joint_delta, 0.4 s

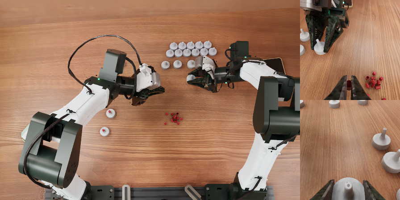R joints -2 124 74 -31 -59 -76, 402 -123 47, 13 87 -48, 98 -18 -6, 32. L joints -19 103 58 -10 58 48, 325 -8 134, 4 -89 -46, -100 -6 3, 7. Camera 27 9 911, 32 2 -95, -1 -100 -3

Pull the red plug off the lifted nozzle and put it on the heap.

R406553594395487391489 L447468350689414398493
